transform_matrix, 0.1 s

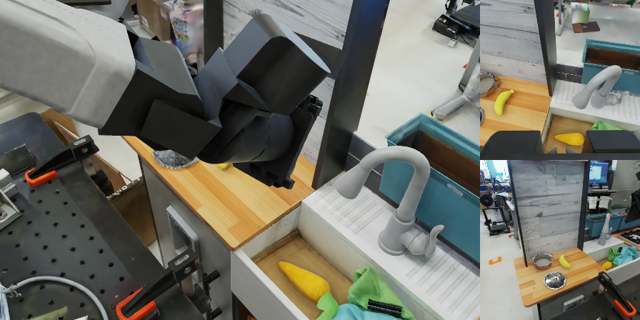R 508 -118 239, 77 21 -61, 26 -97 -1, 11. Camera 238 -378 626, 43 56 -71, 79 -61 0
matrix: 0.588 0.259 0.767 0.508 0.145 -0.966 0.215 -0.118 0.796 -0.015 -0.605 0.239; gripper: 0.011

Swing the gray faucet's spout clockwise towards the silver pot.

matrix: 0.574 0.316 0.755 0.530 0.175 -0.949 0.264 -0.135 0.800 -0.019 -0.600 0.204; gripper: 0.012
